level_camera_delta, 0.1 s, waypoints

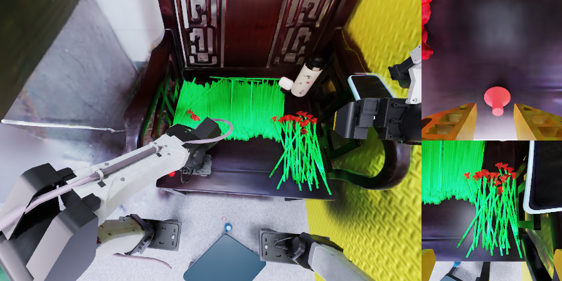R 295 303 153, 3 89 46, 100 0 -7, 94. L -69 585 128, 0 100 -1, 100 0 -9, 30. Camera 613, -4 93 37, 100 4 0

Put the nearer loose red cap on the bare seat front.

R500500500 L500503498499500501500
